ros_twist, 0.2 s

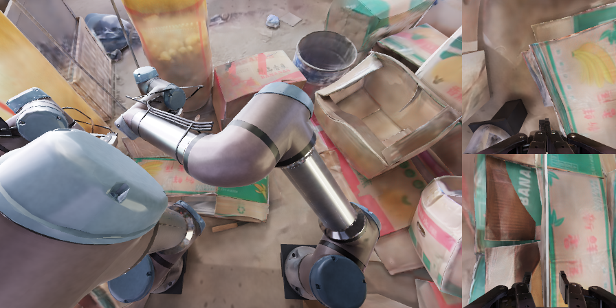R 482 297 201, -32 -3 -95, -95 5 31, 40. L 273 409 324, -34 -31 -89, 91 -33 -23, 0. Camera 82 0 945, 42 3 -91, 3 -100 -1

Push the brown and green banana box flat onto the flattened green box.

right_twist: {linear: {x: 0.012, y: 0.000, z: 0.038}, angular: {x: 0.00, y: 0.00, z: 0.00}}
right_gripper: {position: 0.040}
left_twist: {linear: {x: 0.007, y: -0.038, z: -0.046}, angular: {x: 0.00, y: 0.00, z: 0.00}}
left_gripper: {position: 0.000}
